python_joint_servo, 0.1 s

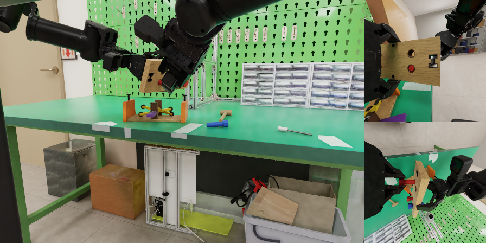R joints -8 -65 57 -138 -4 33 -9, 369 -102 134, 69 54 -48, 70 -33 63, 22. L joints -51 35 -78 -82 -46 -35 2, 436 -70 161, 9 -94 -33, 6 34 -94, 96. Camera -280 -426 172, 90 40 -19, 41 -91 0
right.servo_j([-0.134, -1.141, 0.996, -2.414, -0.075, 0.580, -0.149])
right.gripper.move(0.022)
left.servo_j([-0.895, 0.619, -1.359, -1.435, -0.798, -0.613, 0.029])
left.gripper.move(0.096)

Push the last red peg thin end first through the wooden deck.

right.servo_j([-0.149, -1.112, 1.002, -2.429, -0.068, 0.617, -0.137])
right.gripper.move(0.000)
left.gripper.move(0.054)
